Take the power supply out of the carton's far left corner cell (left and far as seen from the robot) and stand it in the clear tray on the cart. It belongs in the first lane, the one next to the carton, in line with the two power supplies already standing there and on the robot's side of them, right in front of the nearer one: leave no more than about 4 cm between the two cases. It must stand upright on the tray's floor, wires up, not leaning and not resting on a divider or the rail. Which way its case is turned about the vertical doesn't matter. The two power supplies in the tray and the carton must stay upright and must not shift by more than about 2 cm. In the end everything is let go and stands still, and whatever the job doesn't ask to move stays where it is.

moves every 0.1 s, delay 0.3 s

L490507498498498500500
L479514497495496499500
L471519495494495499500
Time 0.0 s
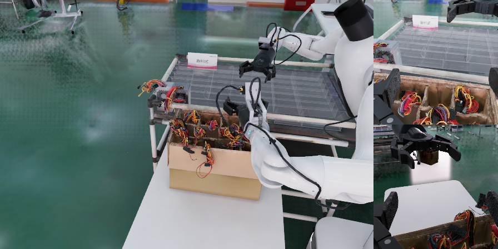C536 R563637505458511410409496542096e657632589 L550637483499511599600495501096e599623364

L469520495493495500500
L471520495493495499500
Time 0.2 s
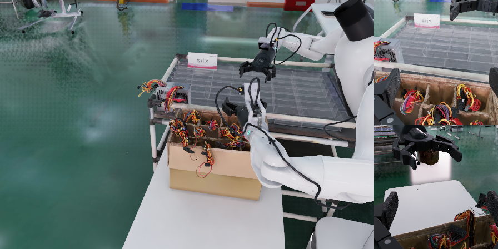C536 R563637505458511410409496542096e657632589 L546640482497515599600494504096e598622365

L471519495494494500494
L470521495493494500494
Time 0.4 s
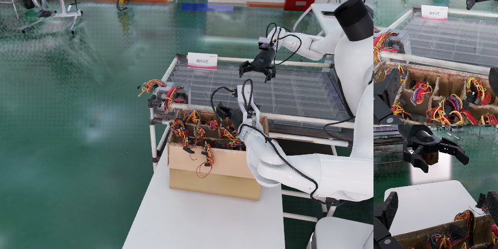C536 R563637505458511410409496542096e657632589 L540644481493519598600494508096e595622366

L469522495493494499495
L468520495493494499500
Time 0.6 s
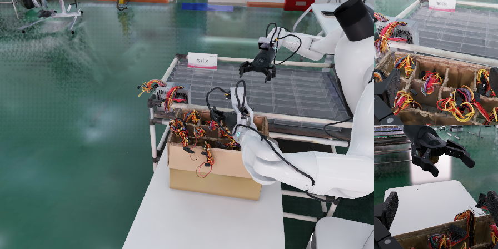C536 R563637505458511410409496542096e657632589 L534647480489523597599495512094e594621367

L469521495493494499500
L469520495493495500500
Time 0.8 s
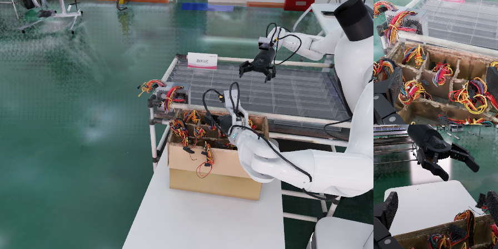C536 R563637505458511410409496542096e657632589 L527651479486528595598495517090e592620368

L469521495493495499495
L471519495494495499495
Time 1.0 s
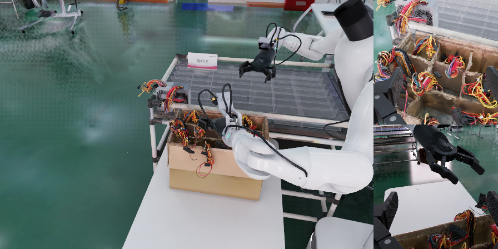C536 R563637505458511410409496542096e657632589 L521656478482533593598495521090e589620370

L476516496495495500500
L481513497496496500500
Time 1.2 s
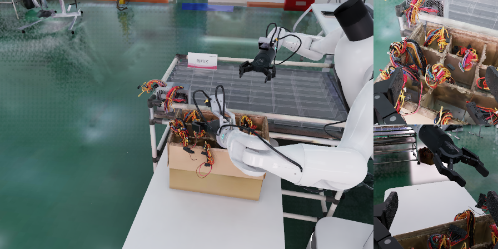C536 R563637505458511410409496542096e657632589 L515660476479538590597495525089e587619372

L485511498496497500500
L487509498497498500500
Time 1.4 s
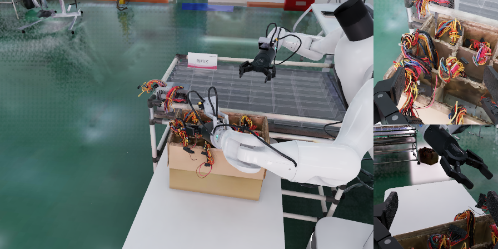C536 R563637505458511410409496542096e657632589 L510663475476541588596496528086e585618374

L489507498498498500500
L492506498
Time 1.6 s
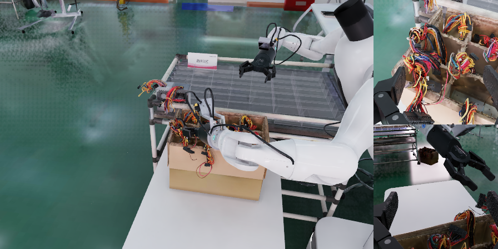C536 R563637505458511410409496542096e657632589 L507665475474543586595497531086e584618375

L493506499498499500500
L494505499
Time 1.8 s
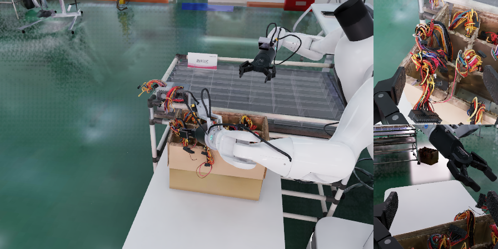C536 R563637505458511410409496542096e657632589 L505666475473545585595497532086e583618375

L494504499498499500500
L494505499
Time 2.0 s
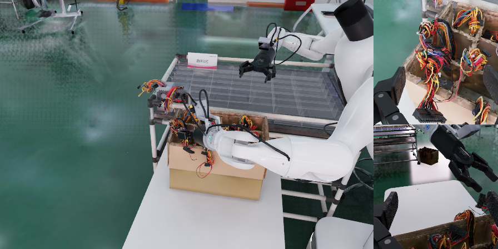C536 R563637505458511410409496542096e657632589 L503668474472545585594497533086e582618376

L495504499
L498502500
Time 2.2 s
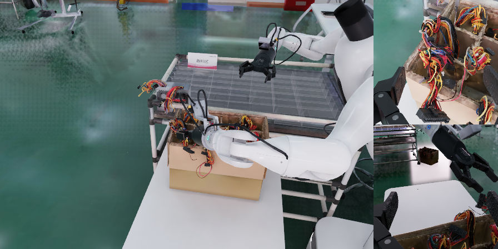C536 R563637505458511410409496542096e657632589 L502668474472546584594497533086e581618377

hold
hold
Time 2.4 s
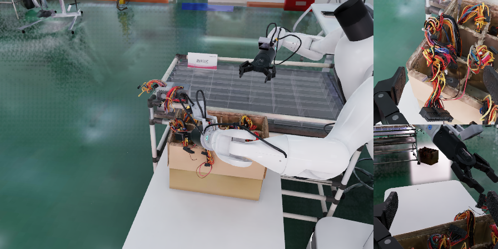C536 R563637505458511410409496542096e657632589 L500669474471547584594498534086e581617378

hold
hold
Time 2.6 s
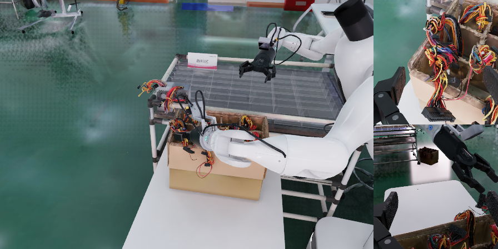C536 R563637505458511410409496542096e657632589 L500669474471547584594498534086e581617378

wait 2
L497509508499498500492
L494518517499497499492
L494521520499498500488
L493517518500499500492
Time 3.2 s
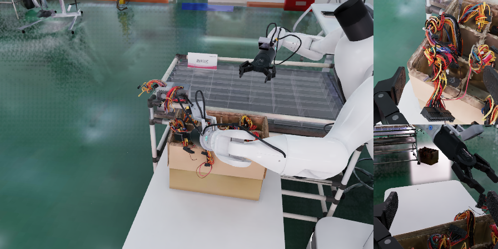C536 R563637505458511410409496542096e657632589 L500670475470547583594498535084e581618378

L494512515500499500495
L495510511
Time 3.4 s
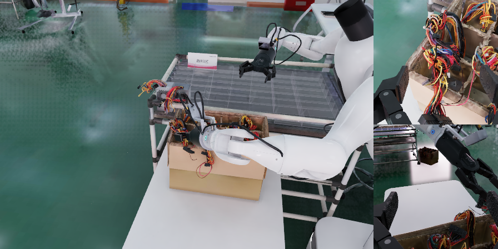C536 R563637505458511410409496542096e657632589 L499674479469548582593498536076e580620380

L496507508500500500495
L497507507500500500495
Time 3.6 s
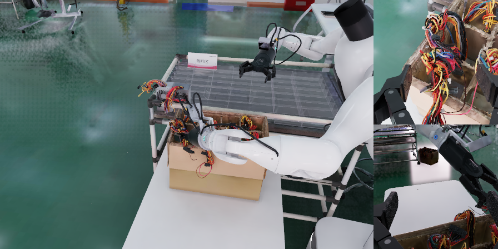C536 R563637505458511410409496542096e657632589 L498677483469548582593497537072e580622382

L497505506
L497505506
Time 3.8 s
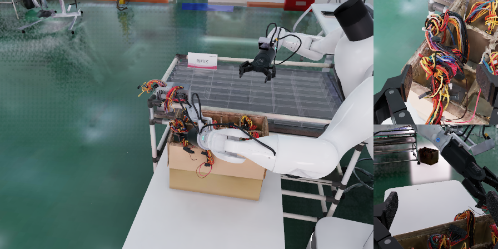C536 R563637505458511410409496542096e657632589 L497679484469548582593498537071e579623384

L497505505
L497504505
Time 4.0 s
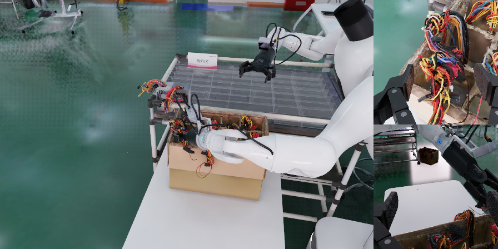C536 R563637505458511410409496542096e657632589 L497680486469548582593498537068e578623385

L497504504
L497502502500500500460
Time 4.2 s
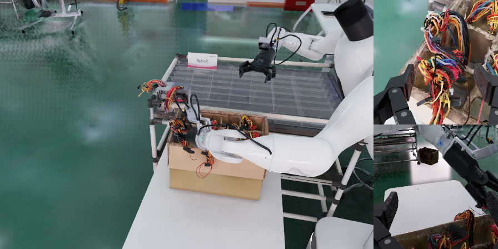C536 R563637505458511410409496542096e657632589 L496681487469548582593497537068e578624386

L498501500500500500460
L500500500500500500460
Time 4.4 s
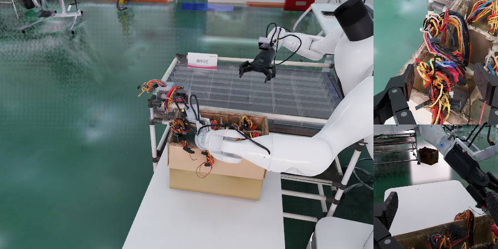C536 R563637505458511410409496542096e657632589 L496682488469548582593497537068e578624387

L501500500500500500463
L499500500500500500468
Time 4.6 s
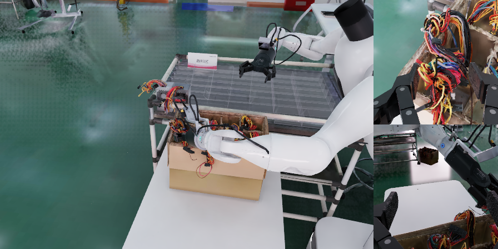C536 R563637505458511410409496542096e657632589 L495682488469548582593498537037e577624388

L498500499500499500468
L499500499500499501468
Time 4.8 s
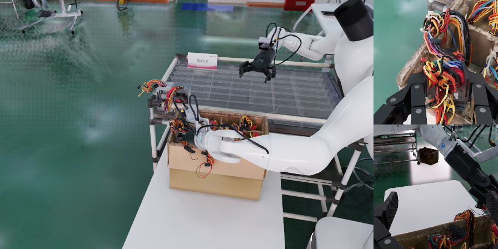C536 R563637505458511410409496542096e657632589 L496682488469548582593497536033e577624388

L498500498
L498500498
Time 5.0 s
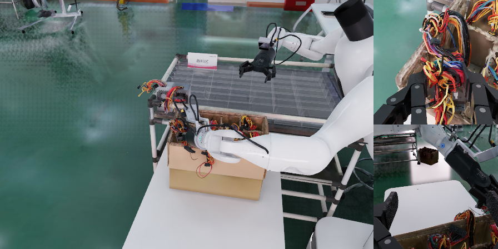C536 R563637505458511410409496542096e657632589 L496682489469548582593497537033e577624387

L498500499
hold
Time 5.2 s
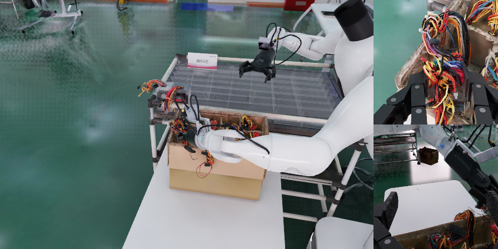C536 R563637505458511410409496542096e657632589 L496682489469548582593498537033e578625387

hold
R502504499505497503500 L499494500
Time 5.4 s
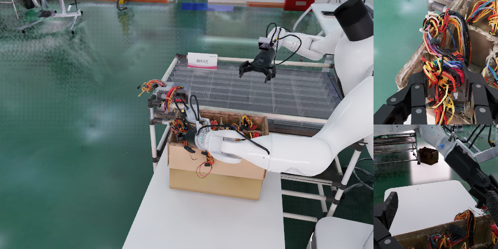C536 R563637505458511410409496542096e657632589 L496682488469548582593498537033e578625387

R505508497509494506500 L499488501
R506509497512492508500 L499477504
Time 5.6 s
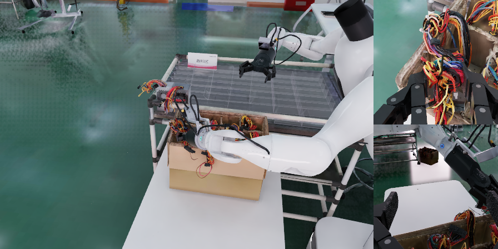C536 R563637505458511410409496542096e657632589 L496682488469548582593498537033e578625387

R507510497514491508500e483480507 L499466509
R505509497514491509500e483476508 L497458510
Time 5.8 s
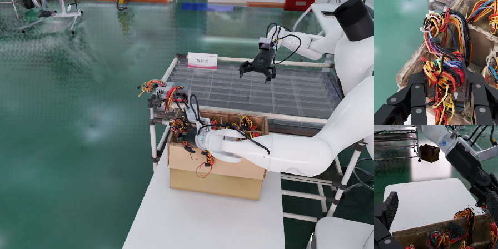C536 R564638504461515409408490538096e654631590 L496682488468549581593498537033e578624386

R504508500514492509500 L499459510
R504509501514492509500 L501458508
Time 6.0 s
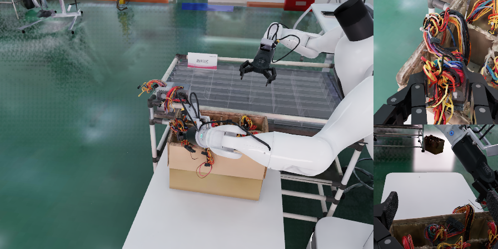C536 R565641504466522409406481530096e650628591 L496678488468550581593498538033e577622386

R505511501515491509500 L502456508
R503507500509494506500e492482505 L501466507
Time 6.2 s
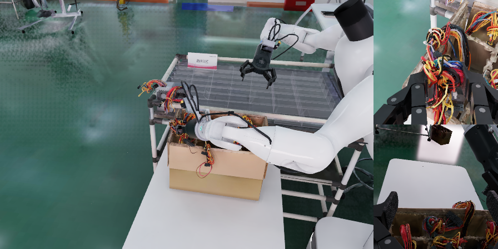C536 R566643504470529409406473523096e647623592 L495671489468549581592498538033e576619385

R501505501508495506500e494480505 L501466506
R499505506510495506500 L502462505
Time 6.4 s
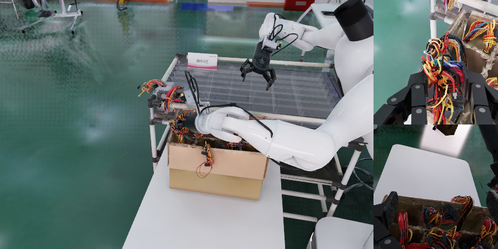C536 R567646505473537411407465513096e644620593 L495664489468550581592498538033e575615384

R498503505509495506500 L501461506
R500505504509494506500 L500461506
